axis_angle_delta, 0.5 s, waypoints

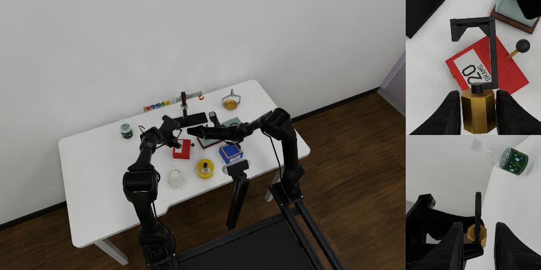R 379 6 179, 51 85 -11, 25 -27 -93, 21. L 382 88 165, 35 -46 -81, -85 -52 -7, 24. Camera -316 243 1181, 53 -23 -81, -40 -92 0

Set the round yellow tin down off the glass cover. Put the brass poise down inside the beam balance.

right position: 1.4 3.1 -0.7; rotation: -0.43 0.25 0.86 2.1; gripper: 2.0
left position: 0.0 0.0 0.0; gripper: 1.4
